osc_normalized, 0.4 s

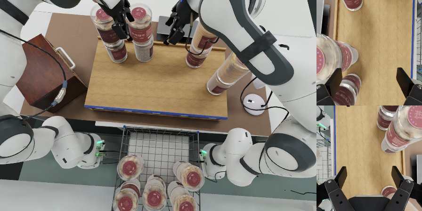R 436 -19 466, 1 45 -89, 100 -3 -1, 87. L 443 119 459, 4 -36 -93, -100 -4 -3, 87. Camera 2 -1 970, 27 -2 -96, 8 -100 4

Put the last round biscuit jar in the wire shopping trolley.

[0.260, 0.114, -0.011, 0.040, 0.001, 0.002, -0.99, 0.260, 0.117, -0.010, 0.017, -0.001, 0.004, -1.00]
